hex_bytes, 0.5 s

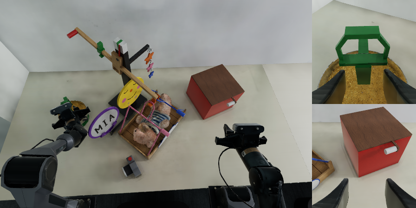R 292 617 243, 0 54 84, 100 -1 1, 40. L -391 764 382, -47 49 73, 85 1 53, 40. Camera 895, 2 88 48, 100 -2 0

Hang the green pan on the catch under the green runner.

8008008008008008009758058058BB800800800992
